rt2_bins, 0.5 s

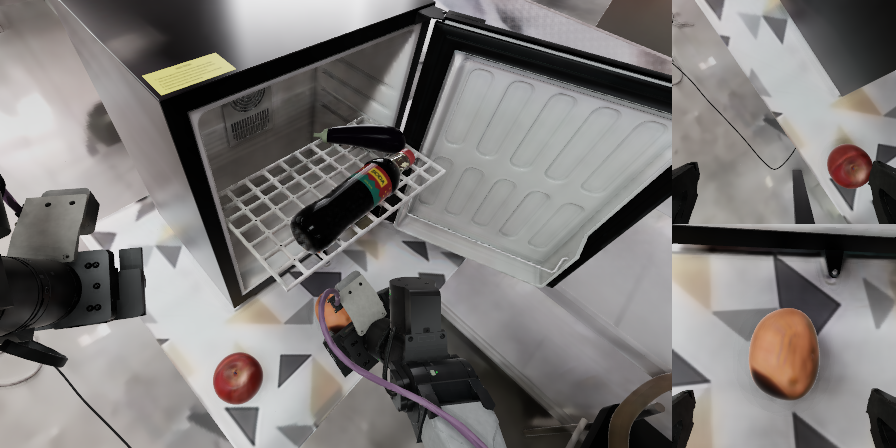R 263 -118 130, 64 25 -73, 48 -87 13, 89. L 272 202 319, 49 3 -87, 2 -100 -2, 90. Camera 53 -3 697, 58 -18 -80, -18 -98 8

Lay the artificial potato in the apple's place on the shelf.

0 136 123 114 128 130 122 0 128 128 128 128 128 128 0
